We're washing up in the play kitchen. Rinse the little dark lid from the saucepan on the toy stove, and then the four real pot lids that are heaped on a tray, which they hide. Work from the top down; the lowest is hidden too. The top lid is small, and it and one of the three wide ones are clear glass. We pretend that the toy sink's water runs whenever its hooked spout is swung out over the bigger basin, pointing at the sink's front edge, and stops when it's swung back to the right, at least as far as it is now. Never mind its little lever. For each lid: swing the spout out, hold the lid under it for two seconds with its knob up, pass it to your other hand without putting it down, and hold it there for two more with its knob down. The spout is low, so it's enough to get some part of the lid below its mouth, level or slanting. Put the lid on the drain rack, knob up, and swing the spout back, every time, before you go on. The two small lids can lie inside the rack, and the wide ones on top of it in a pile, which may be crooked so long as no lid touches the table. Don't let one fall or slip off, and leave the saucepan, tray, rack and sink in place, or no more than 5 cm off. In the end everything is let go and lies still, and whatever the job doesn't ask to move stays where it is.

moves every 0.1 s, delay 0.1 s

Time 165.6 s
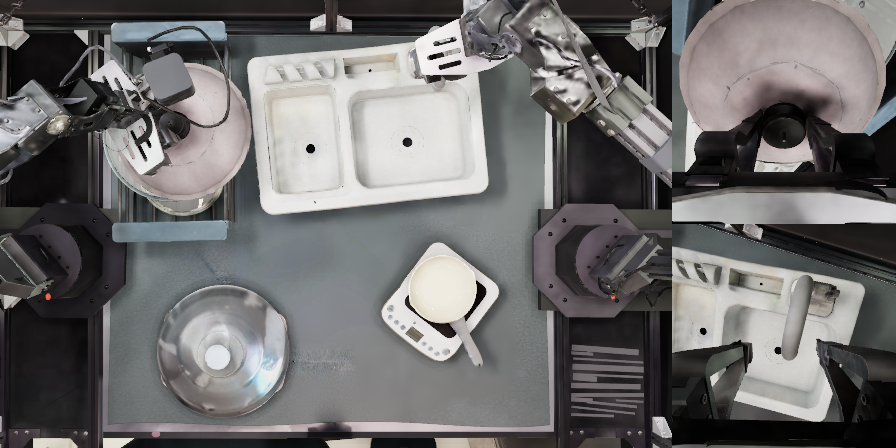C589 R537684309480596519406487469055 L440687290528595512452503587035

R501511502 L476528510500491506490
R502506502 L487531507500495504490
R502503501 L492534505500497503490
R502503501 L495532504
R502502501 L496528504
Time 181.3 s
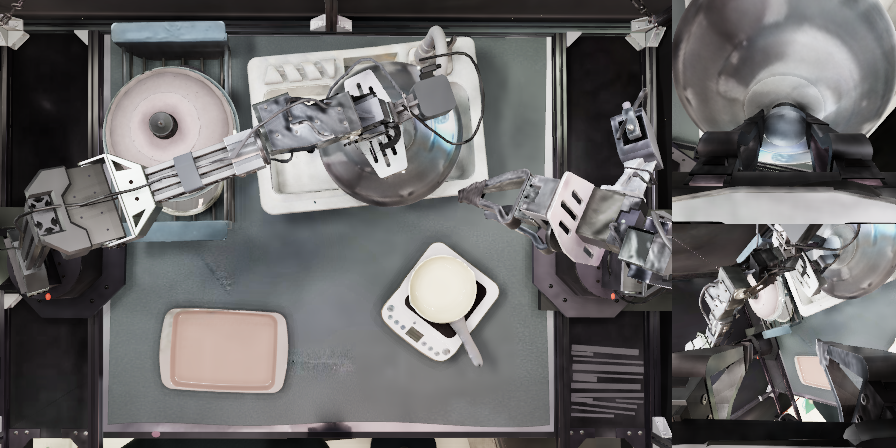C589 R536636258436570530436429529054 L523699290532594512465499594032

L502487498
L501490499
L500492499
L500494499
L500497498
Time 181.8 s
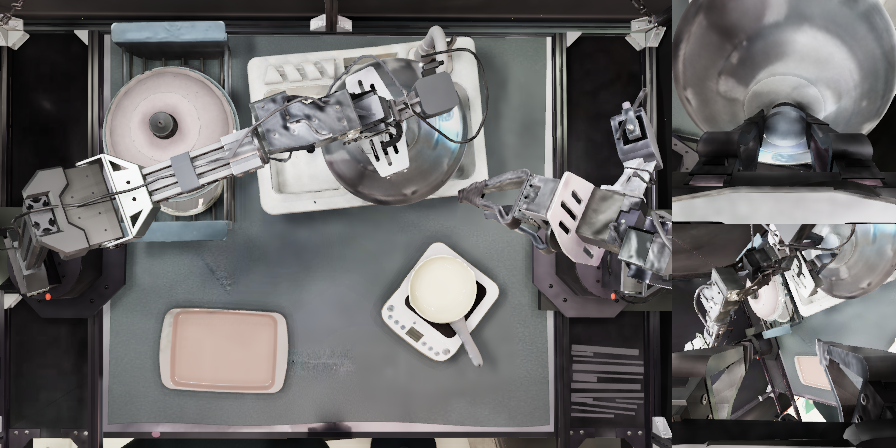C589 R536636258436570530436429529054 L523696290534593513466499594032

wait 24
L500500499
L499499498
L494497489499500499490
L489495480498500499490
L485493473494504500490
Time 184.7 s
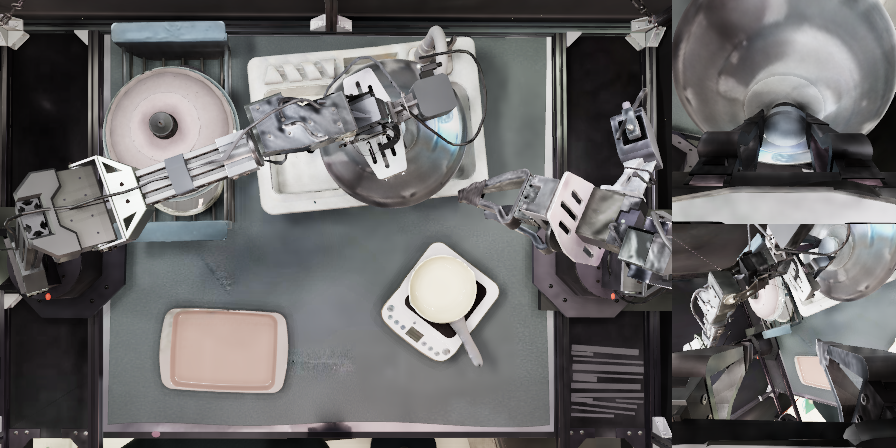C589 R536636258436570530436429529054 L522694289535593513466500594032

L483490469490508500490
L484489477485516499490
L485490486481522498490
L487490498478526492490
L488487506477526487490
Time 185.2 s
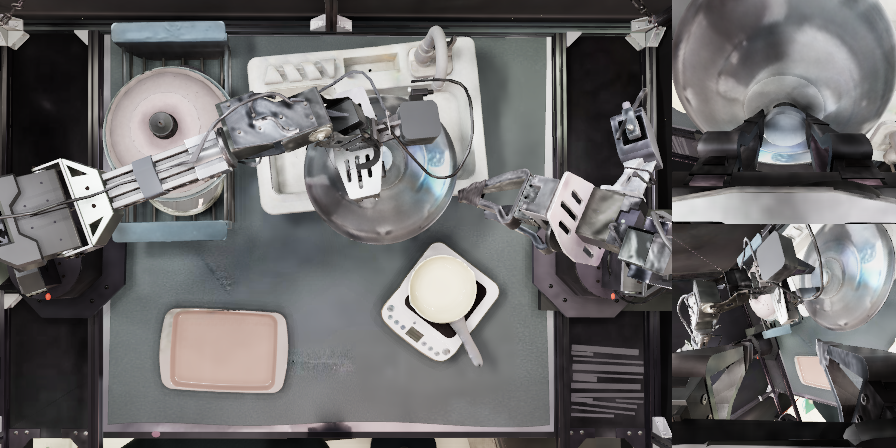C589 R536636258436570530436429529054 L516688277538592487491518598032

L490486506477523480490
L491487502477521475490
L489491497479516470490
L487489495481511466490
R496503502 L486487493486504463490
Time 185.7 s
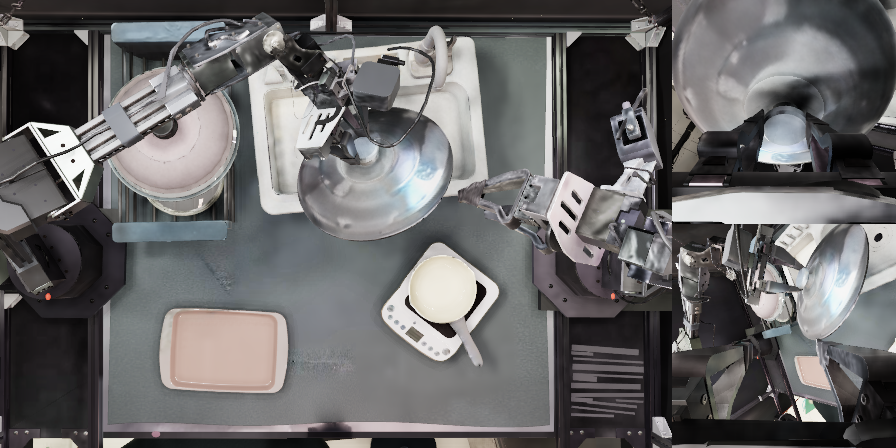C589 R536636258436570530436429529054 L511682278555566448536537586032

R490506503 L485487493489498461490
R478515507 L485489491492491462490
R469525510 L485491491494485464490
R464530513 L488494492496483471490
R462531514 L490496494497484477490
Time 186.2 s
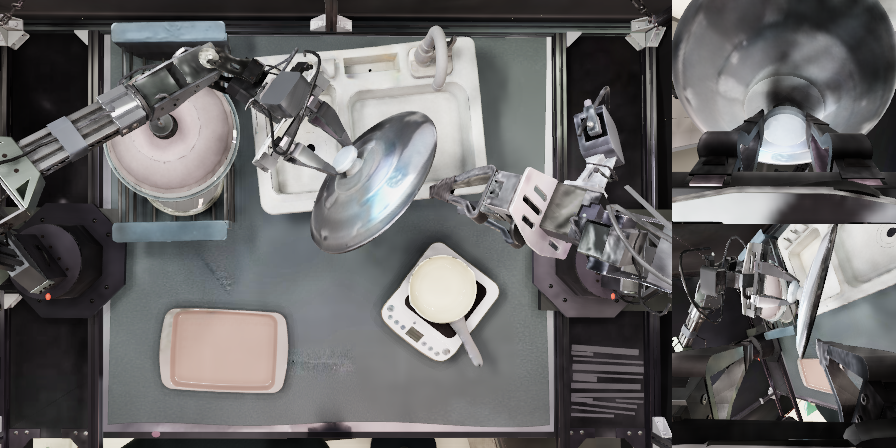C589 R527640259435570530436428529054 L505675274583522449549513586032

R468529514 L494500495496489487490
R473527512 L497504496495494494490
R480522510 L499506499495497498490
R484518508 L500508500496498500490
R490513506 L501509500496499500490
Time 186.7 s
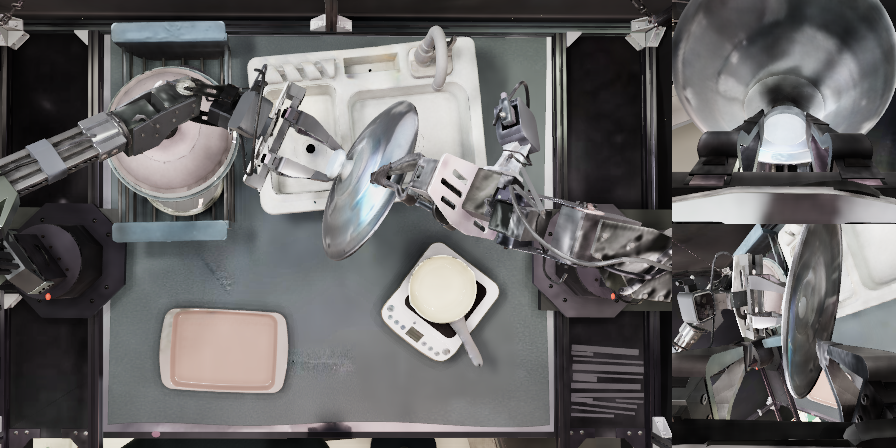C589 R514652264436570530436429529054 L502672272592507460539504592032

R495508505 L501507500496500500490
R499504503 L501507499496500501490
R501501502 L501509499496500501490
R501499502500500501460 L501509500497500502490
R502499502500500500460 L501508500
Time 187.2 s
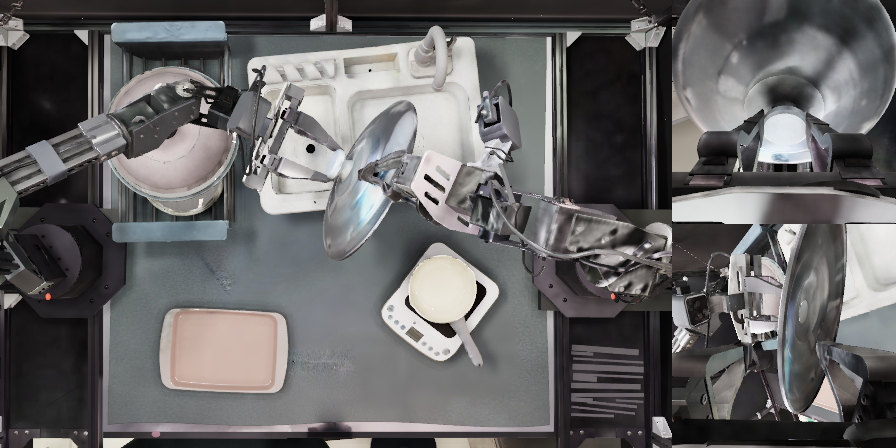C589 R511655265436570530436429529048 L502672272592505461539505592032

R502500502500501500460 L501505500
R502499501500501500478 L500503500
R501498502500501501494 L500503500
R500497501 L500503500
R500497501 L500503500
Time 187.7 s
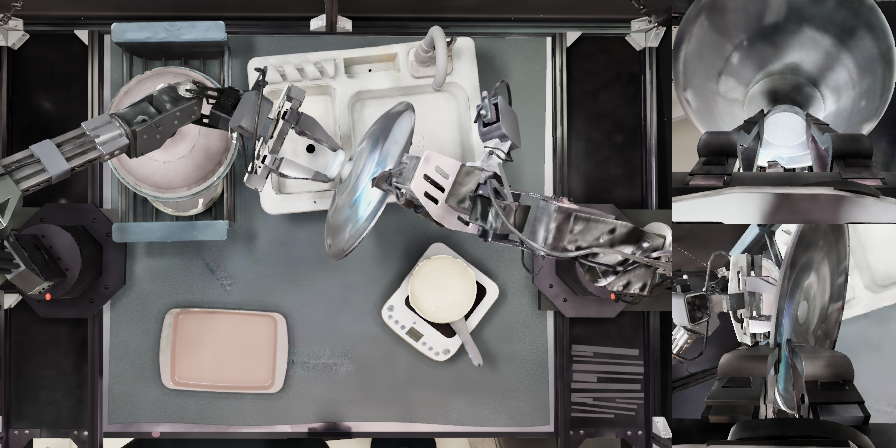C589 R512656265436571530435430528003 L502673272592505461539507592032

R500496501 L500502500
R500496501
R500496501 L500502500
R500496501
R500497501
R500497501
R500497501
R500497501
R500497501
R500498501
R500498501
R500498501
R500497501
R500497501
R500497501
hold
hold
R500498501
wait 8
L500500500500500500525
L500501500500500500525
L500500499500500500521
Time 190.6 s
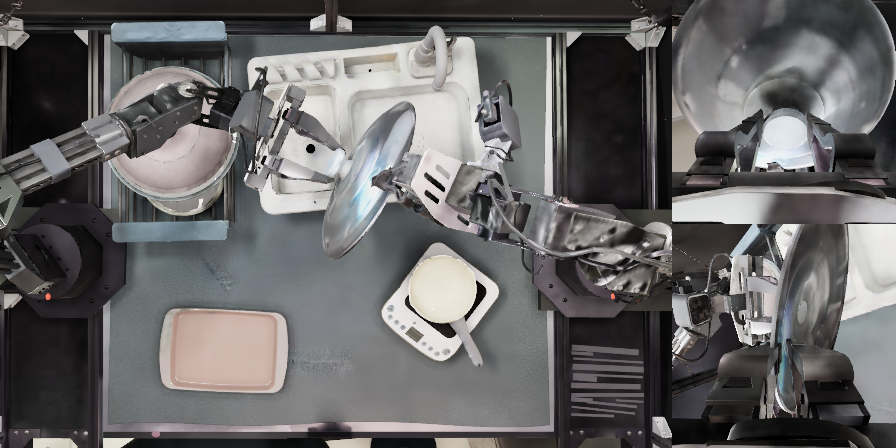C589 R512655266436570531437429530003 L503674272592506461539507592043

R500506496 L500497499500500499505
R500506496500498497499 L500497499
R500506495500498498499 L500496500
R500504497 L500497500
R500505497 L499497501
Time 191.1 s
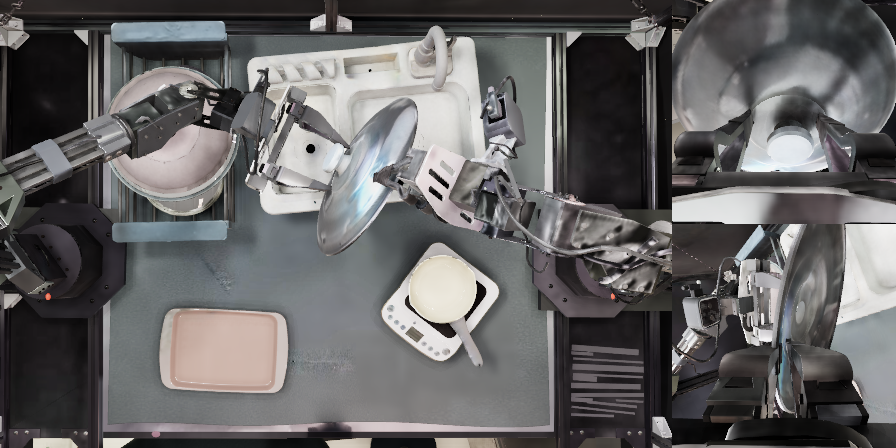C589 R512654267435569531437428529002 L503675272592506461539507592055

R499505497 L499498502
R500505498 L497497503
R499503498 L494498505
R500504498 L483498513
R500504498 L473497522
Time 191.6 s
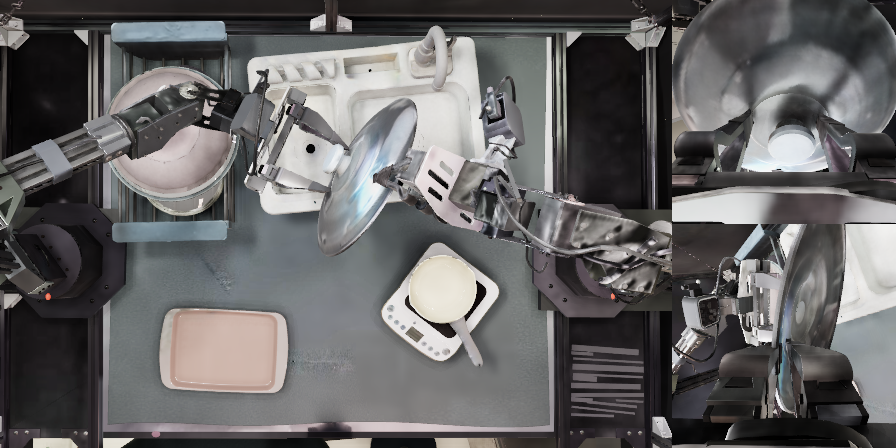C589 R512655266435570531437428529002 L502675272591506460540508591055

R501502498499497497499 L460494532
R502502498498494495499 L453493537
R506499500497487492499 L455494534
R509495502496481489499 L460496529
R512493502495475486499 L473496518
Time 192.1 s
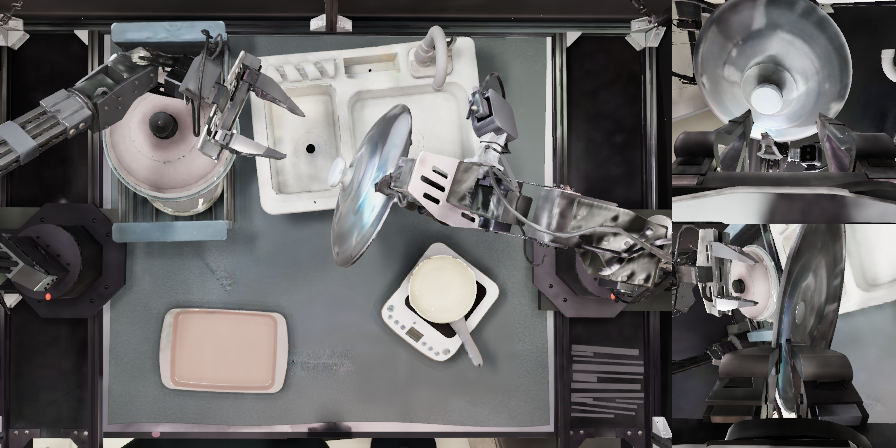C589 R513657264439576521426435520002 L486674284592505461539507592055

R513493500495472483499 L483497512
R515494498496470480499 L491498505
R516495497498468479499 L495497503
R517497497501468479499 L497497503
R518500497504468479499 L497497504
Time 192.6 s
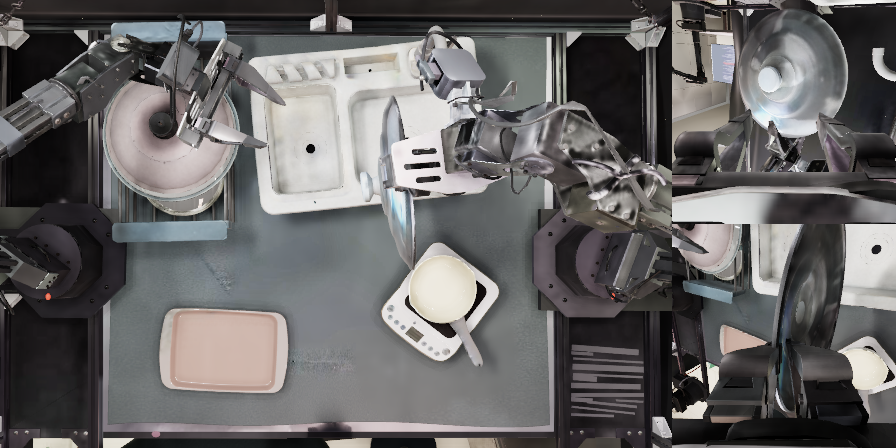C589 R519657263461592496410461480002 L481673287591505460540507592055

R519504498507468479499 L497498504
R519507497510468478499 L497498504
R519511496513468479499 L498498503
R519514496516468480499 L499499501
R520519496518469482499
